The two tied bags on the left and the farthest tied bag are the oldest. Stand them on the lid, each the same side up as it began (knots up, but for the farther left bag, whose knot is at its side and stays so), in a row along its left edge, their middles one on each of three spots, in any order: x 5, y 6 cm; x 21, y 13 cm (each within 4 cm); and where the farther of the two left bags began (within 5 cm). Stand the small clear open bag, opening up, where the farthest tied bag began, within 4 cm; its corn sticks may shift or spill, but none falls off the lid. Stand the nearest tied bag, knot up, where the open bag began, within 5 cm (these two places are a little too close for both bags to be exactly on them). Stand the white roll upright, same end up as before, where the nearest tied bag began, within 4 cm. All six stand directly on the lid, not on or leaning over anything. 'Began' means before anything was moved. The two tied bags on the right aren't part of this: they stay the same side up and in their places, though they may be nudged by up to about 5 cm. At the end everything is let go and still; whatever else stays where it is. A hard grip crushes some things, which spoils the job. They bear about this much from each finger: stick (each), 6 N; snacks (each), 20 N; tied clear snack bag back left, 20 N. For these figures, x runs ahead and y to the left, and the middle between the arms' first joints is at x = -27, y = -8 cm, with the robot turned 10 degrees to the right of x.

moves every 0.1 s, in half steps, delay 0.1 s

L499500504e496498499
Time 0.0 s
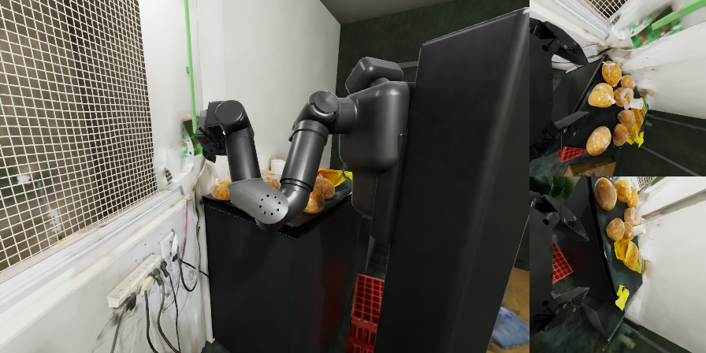C515 R682547520452557567581499558103e692559419 L469547465510557581599501487104e506558371

L500500512497506504500e482490500
L501498524493514505500e462476501
L501500538491522509500e443464503
L503500551489526511500e430450507
L508506560484530512500e420438512
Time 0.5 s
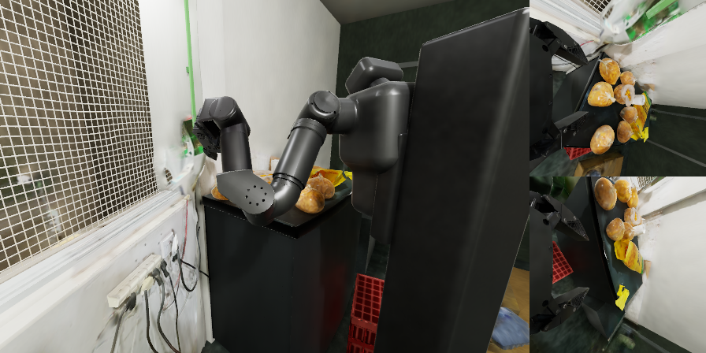C515 R682547520452557567581499558103e692559419 L469546471516561578597505476104e498552372

L514510564482532514500e413426519
L521516569480534513500e413416529
L525522570478536513500e414406539
L529530568476536513500e419398550
L532538565476532513500e427394561
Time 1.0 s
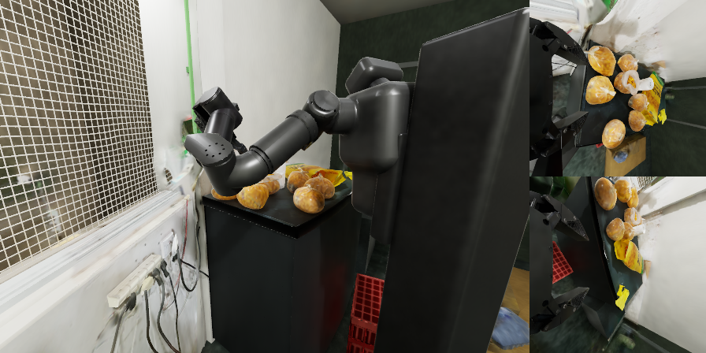C515 R682547520452557567581499558103e692559419 L474549488529574561585509448104e478533379

L532544561474530513500e438392570
L531550553474528513500e449394580
L528552548476524513500e461400584
L523552541476520513500e473406585
L518550535478516513500e485416585
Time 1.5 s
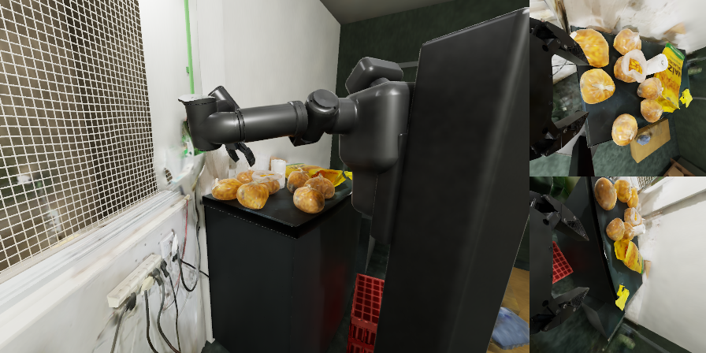C515 R682547520452557567581499558103e692559419 L481559503533587538569505428104e465508396

L516550528480514512500e493428580
L511544524483512510500e501438571
L501524524489508511500e504450559
L502520516493504509500e504466543
L503518506495502505500e503480525
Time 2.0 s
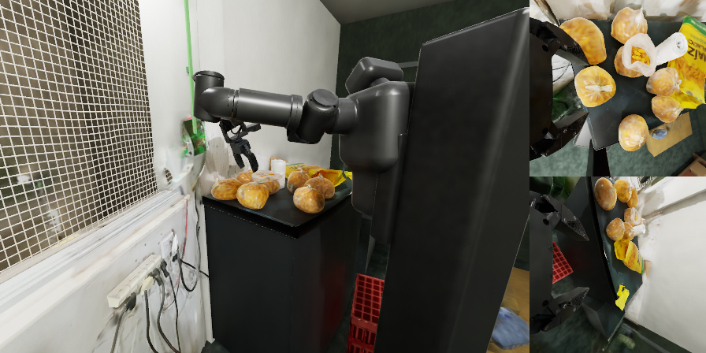C515 R682547520452557567581499558103e692559419 L485569510528593523562501421104e463493413

L500506502e503492510
hold
hold
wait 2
L505520507e500498512
L520556517e504498533
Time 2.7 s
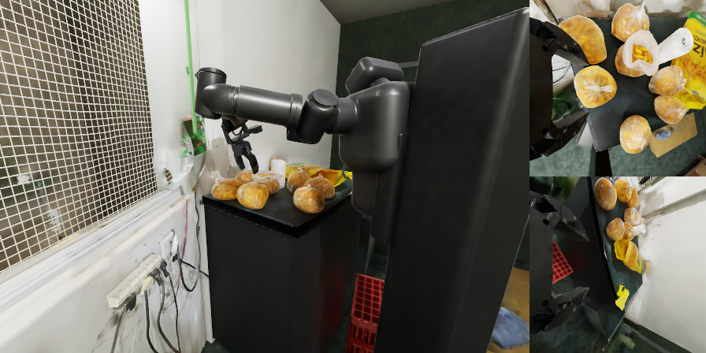C515 R682547520452557567581499558103e692559419 L485570510527594521561500421104e464491416

L524570513e505500541
L516546500e503502525
L504516497
hold
hold
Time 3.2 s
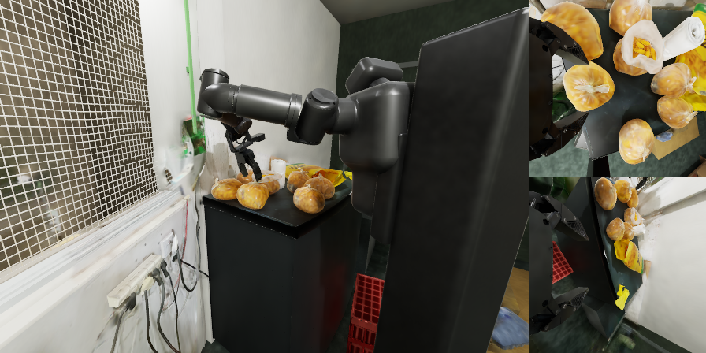C515 R682547520452557567581499558103e692559419 L488580513527594521561500421104e464490421

hold
hold
L502500500500500500460
L500500500498500500460
L500502500500500500460
L500500500500500500460
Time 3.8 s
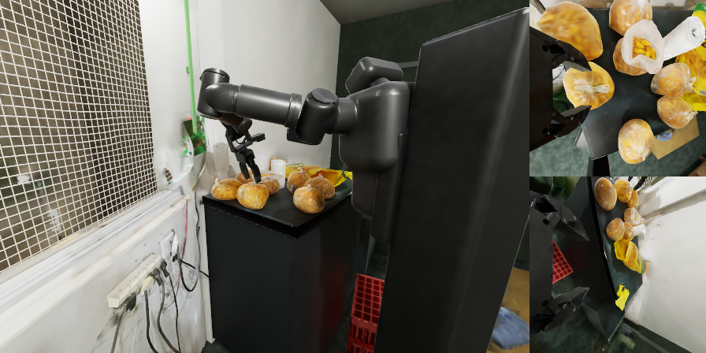C515 R682547520452557567581499558103e692559419 L488580513527594521561500421074e464490421

L502500498500500498460
L500500500500500500460
L498500500500500500463
L500500500500500500477
L500500500500500500489
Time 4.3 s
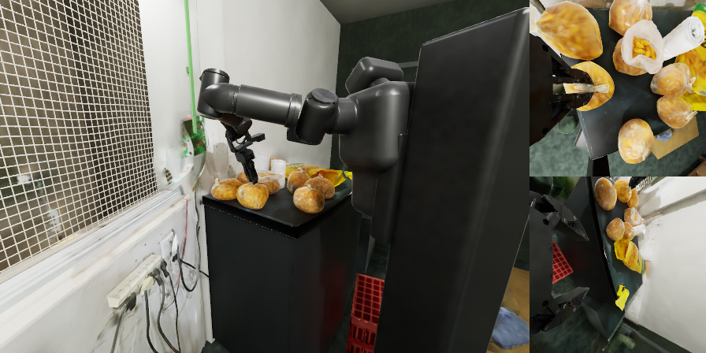C515 R682547520452557567581499558103e692559419 L488580513527594521561500421016e464490421

L500502500500500500494
L500502500500500500495
L500502500500500500495
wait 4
L502490500e500500498
L506470501500494500490e499502494
L508462503502494500490e499502492
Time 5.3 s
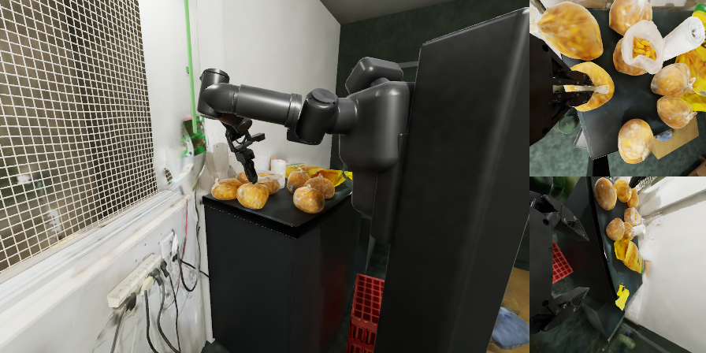C515 R682547520452557567581499558103e692559419 L488579513526594521562500422012e464490421

L509472507e499500494
L504488503
L502494502
L502494502
L502494502
L502494502
L502494502
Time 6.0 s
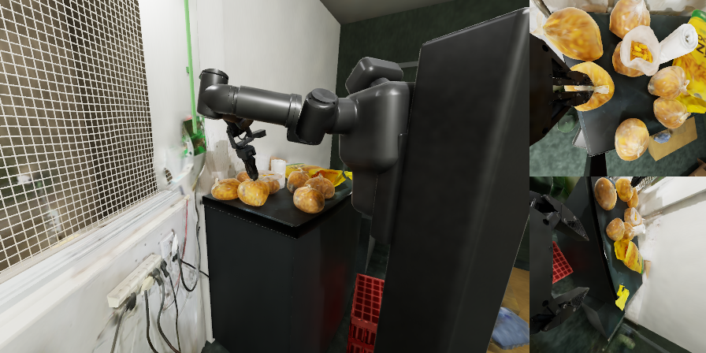C515 R682547520452557567581499558103e692559419 L489575513526594522563500423011e464491420

L500496502
hold
L504500503500498500490e500502502
L509502509502492498490e499506506
L519508513503488496490e499514510
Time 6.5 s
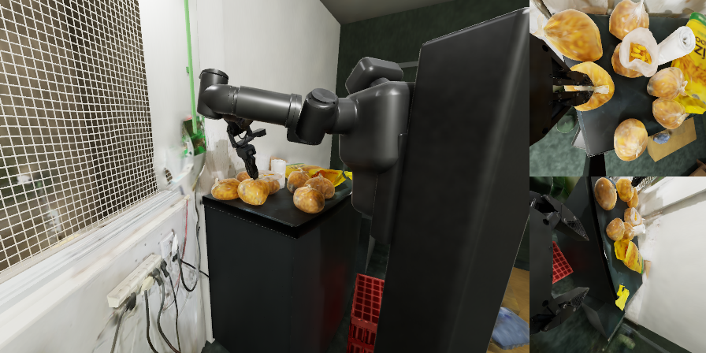C515 R682547520452557567581499558103e692559419 L489575514526594523565501424011e464491421

L525514511500484498490e498522514
L527518508498482498490e498528516
L529522498498482498490e498532512
L524524489496482499490e499532508
L518522482494486499504e499530506
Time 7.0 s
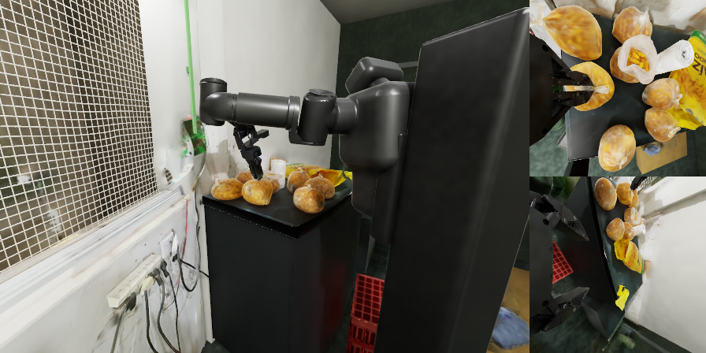C515 R682547520452557567581499558103e692559419 L494576517522593529576502435010e464496423

L514520484494490499500e499524504
L510516487496494499490e500516502
L505510493e500508500
L503504496498500500504
hold
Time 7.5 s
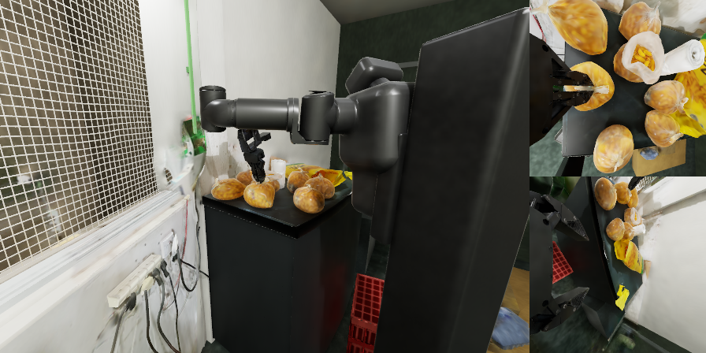C515 R682547520452557567581499558103e692559419 L496579514520594528580500440010e464500424

L500502498500500500490
hold
L502502500500500500504
L500500500500500500538
L500498500500500500538
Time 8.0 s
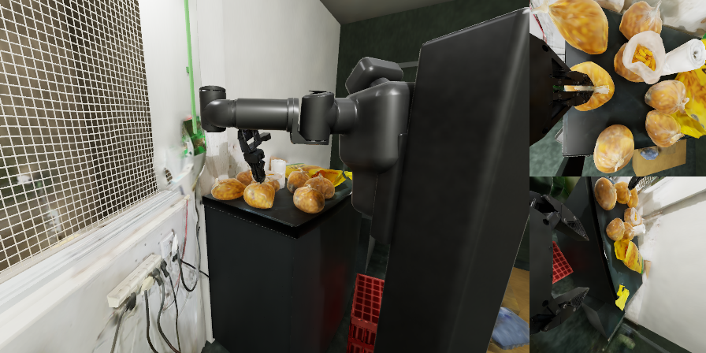C515 R682547520452557567581499558103e692559419 L496579514520594527580500440014e464500424

L500488500500500500530
L500476500500500500512
L500470502
L502472502
L502484500
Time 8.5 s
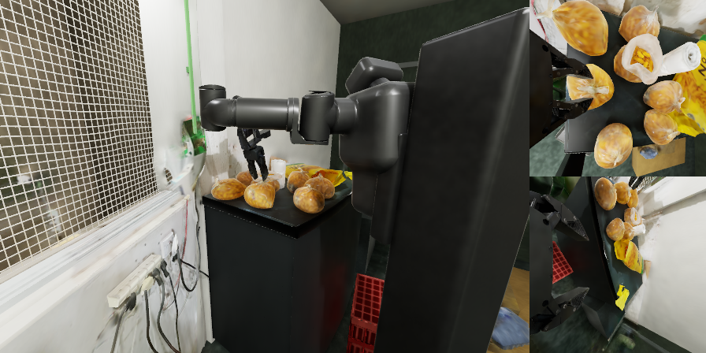C515 R682547520452557567581499558103e692559419 L496575514520594527580500441047e464499424

L502492500
hold
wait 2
L500486500e500496502
L500464500e502488502
L499456504e502486502
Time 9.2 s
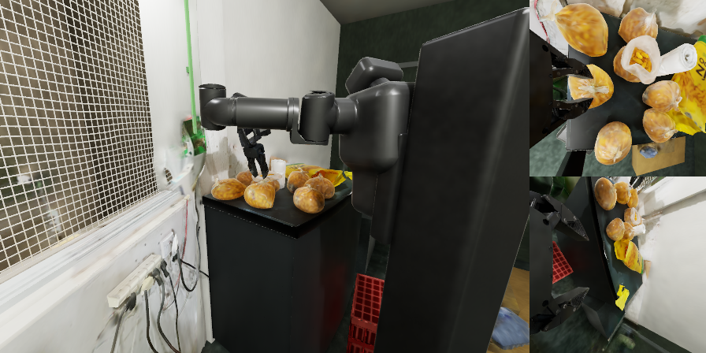C515 R682547520452557567581499558103e692559419 L496572514521594527580499441047e464499424

L501470506e500492502
L499490504
hold
hold
hold
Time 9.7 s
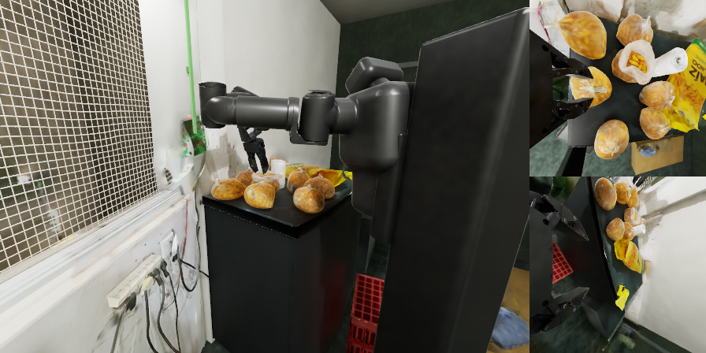C515 R682547520452557567581499558103e692559419 L496567514521594528580500440047e464497424

L504502501e500500500
L514504504502502500500e500502502
L527506508506504499500e500504502
L545508512510508499500e500504502
L557510514512508498500e499504504
L571512513513508496500e501506506
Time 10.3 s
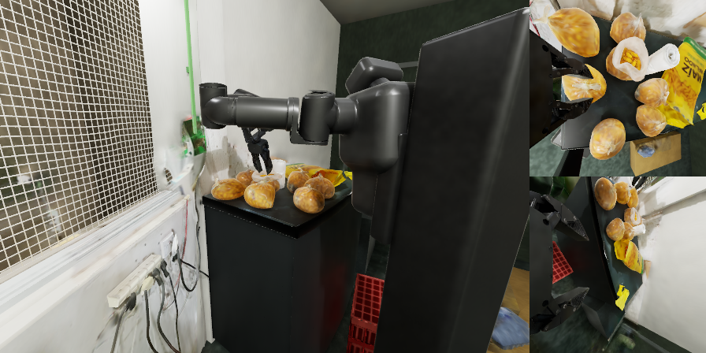C515 R682547520452557567581499558103e692559419 L503568517522592533578503438047e464498425

L581512511515506496500e501508508
L592508508515506494500e501510510
L596502503515504492500e501510508
L599500499515500490500e501510508
L598498491514496488500e501510508
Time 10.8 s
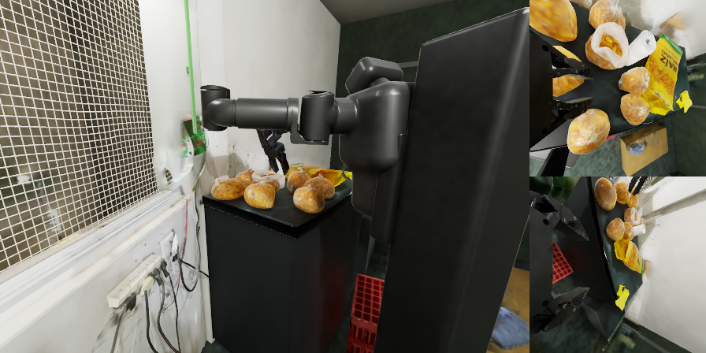C515 R682547520452557567581499558103e692559419 L524569520528585545577509437047e464500426

L591498482510492487500e501512508
L584498475508488489500e503512510
L575496470504486488500e503514510
L564500462499482490500e503514510
L550502458497480492500e503512508
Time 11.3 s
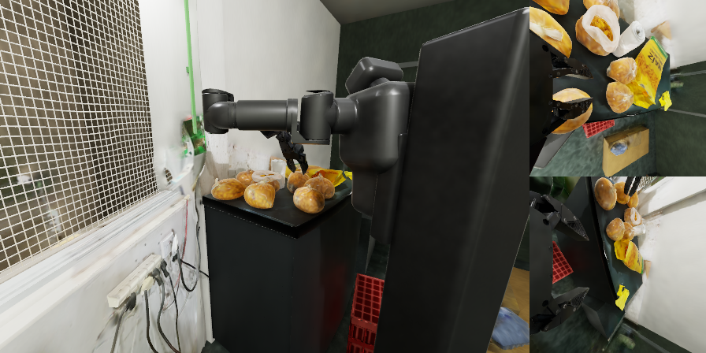C515 R682547520452557567581499558103e692559419 L545567516530578556585505447047e464502428

L539506451493480495500e503512508
L525510447488478496500e503512508
L519510446488480498500e503512506
L509512445488482502500e501512506
L505514446486484502500e501510506
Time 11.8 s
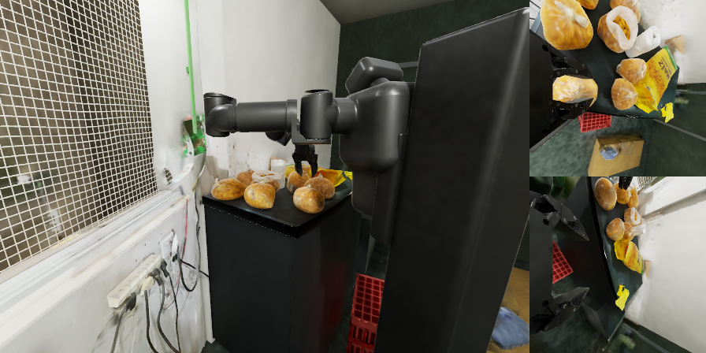C515 R682547520452557567581499558103e692559419 L551568504520581555594500466047e465505430

L502512452488486502500e501508504
L497510459489488505500e501506504
L499510466490492503500e501506504
L501508478494496501500e500504502
L501502492e500502500
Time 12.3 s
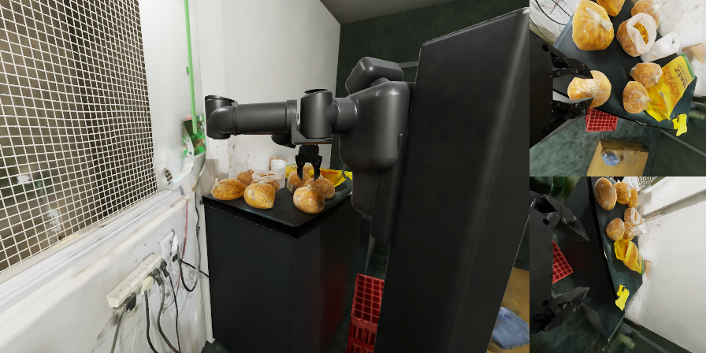C515 R682547520452557567581499558103e692559419 L551570495512586549597500476047e465507431

L501502496
hold
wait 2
L502518514e504508513
L509554540e514526534
L513570538e517532541
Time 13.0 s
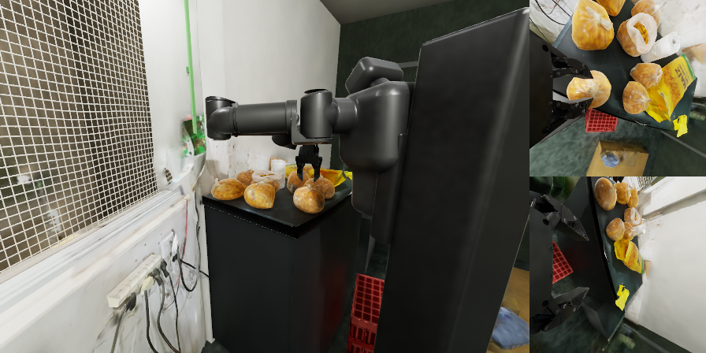C515 R682547520452557567581499558103e692559419 L551573497512586550597500477047e466508432

L511548511e511520524
L506518499
hold
hold
hold
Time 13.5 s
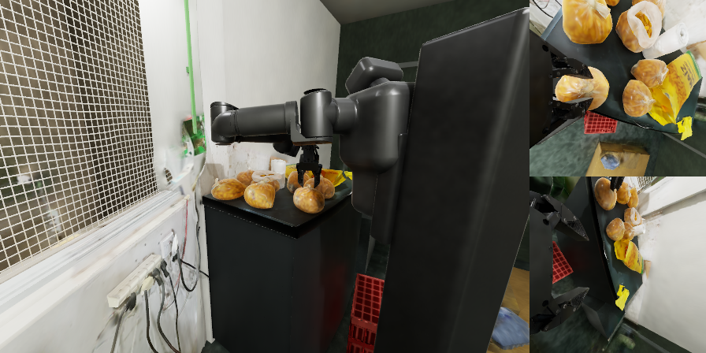C515 R682547520452557567581499558103e692559419 L552580500512587549597500477047e468511437

hold
L500500500500500500495
L500500500500500500495
L500500500500500500489
L500500500500500500489
L500500500500500500489
L500500500500500500489
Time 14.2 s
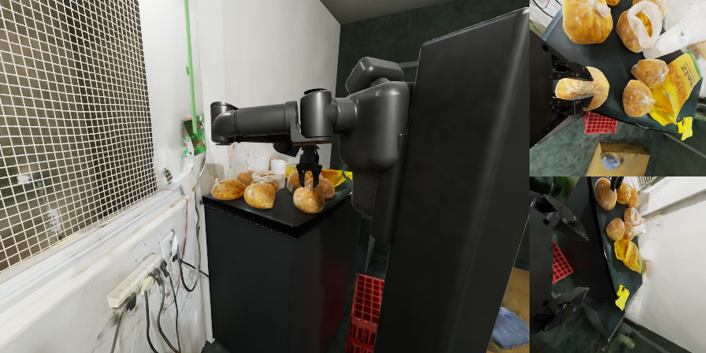C515 R682547520452557567581499558103e692559419 L552580500512587549597500477036e468511437

L500500500500500500489
L500500500500500500489
L500500500500500500489
L500500500500500500489
L500500500500500500489
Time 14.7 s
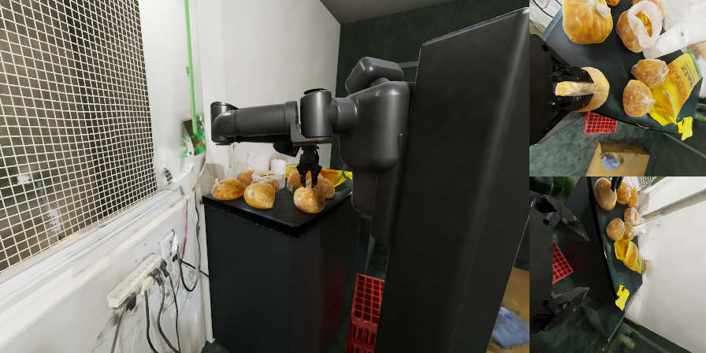C515 R682547520452557567581499558103e692559419 L552580500512587549597500477024e468511437

L500500500500500500495
L498500500500500500495
L498500500500500500495
L500500500500500500505
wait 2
L490490513500498500500e500492502
L477470537500494500500e499476506
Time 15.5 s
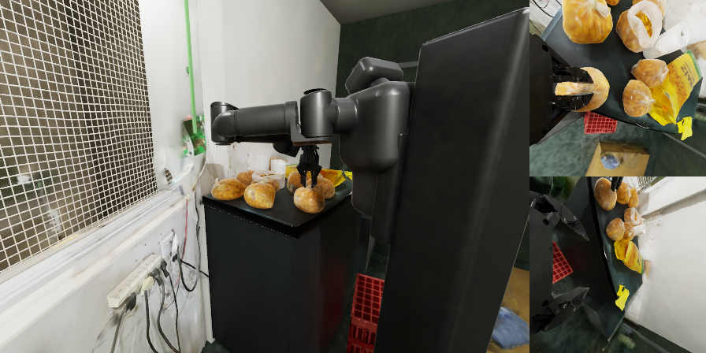C515 R682547520452557567581499558103e692559419 L552580500512587549597500477023e468511437

L471460549502490500500e499472506
L483470536504494501500e501482506
L496488514
L501496504
L502496502
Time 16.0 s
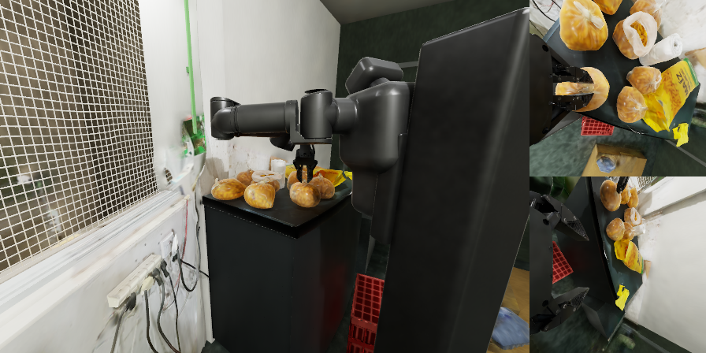C515 R682547520452557567581499558103e692559419 L548576506510587548598500481023e467508438

L504496503
L502496502
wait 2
L491504519500496500500e501500504
L468518560500488500500e506498515
L446530590502482500500e509496523
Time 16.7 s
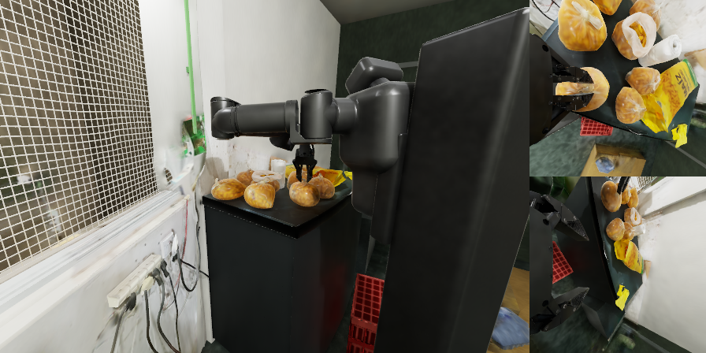C515 R682547520452557567581499558103e692559419 L548575508510587549598499481023e468507438

L448526576502484502500e508496519
L473514535500494502500e505498511
L495504507
hold
hold
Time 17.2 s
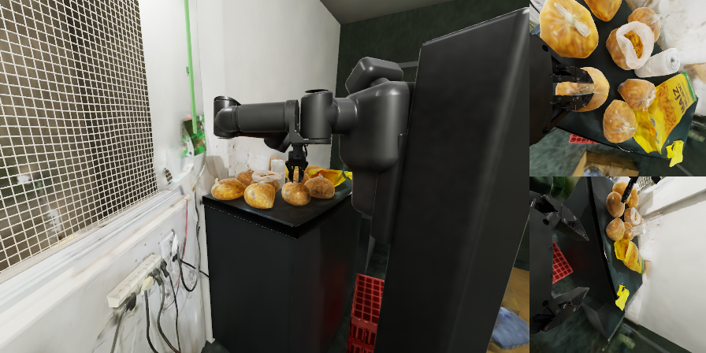C515 R682547520452557567581499558103e692559419 L540580521505586550600500490023e469507442

hold
L500500500500500500525
L500500500500500500525
L500488500500500500519
L500478498500500500507
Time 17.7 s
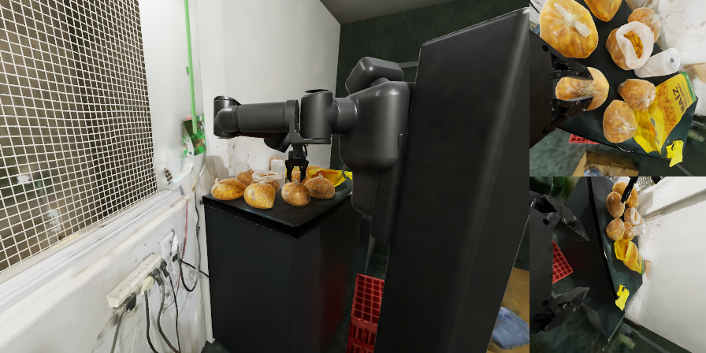C515 R682547520452557567581499558103e692559419 L540579521505587550600500490043e469507442

L500472502
L500472502
L500482502
L498492502
hold
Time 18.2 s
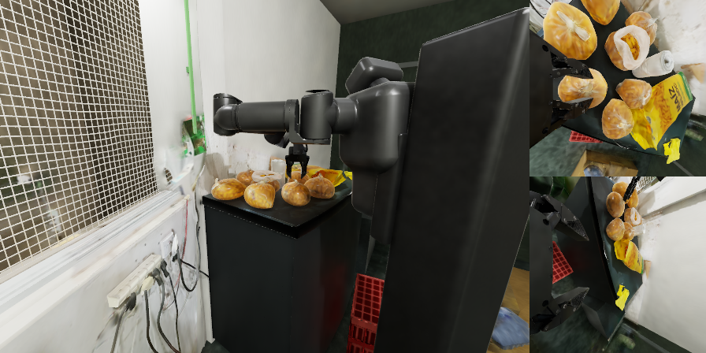C515 R682547520452557567581499558103e692559419 L540574521505586550600500490047e469505442

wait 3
L494496511500498500500e501500504
L478492542504492501500e505502511
L455486583510482501500e510504519
L431482612514474502500e514508528
L410478631516468502500e518510535
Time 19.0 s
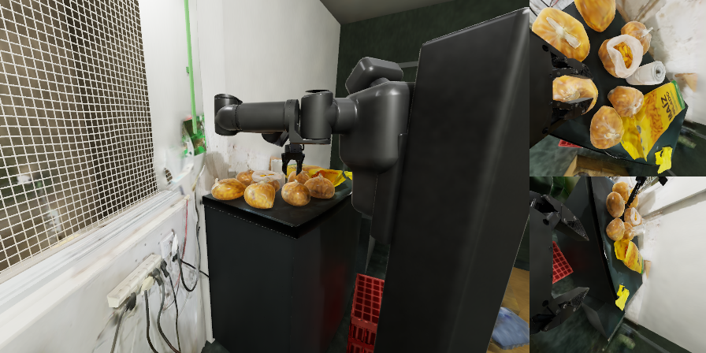C515 R682547520452557567581499558103e692559419 L535573529501585553600501496047e470505443

L395474639516464502500e521512539
L383472636516462502500e525514542
L377474623516460502500e525516540
L375480603514462502500e524516535
L385488580512466502500e524516531
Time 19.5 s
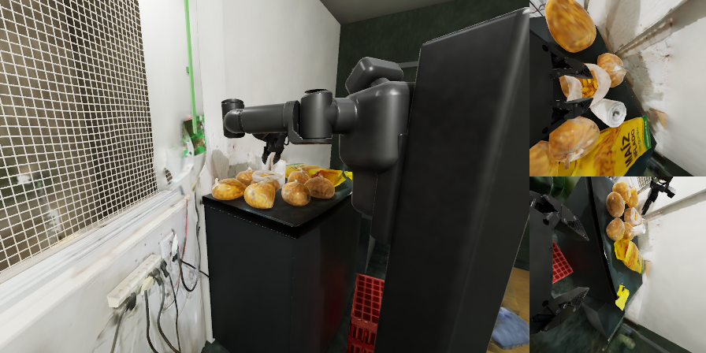C515 R682547520452557567581499558103e692559419 L503564565478575563595502531047e475508452

L401494560508470501500e521514527
L426500539504478501500e517512522
L457500523502486500500e510508513
L485504508e503504504
L500504502
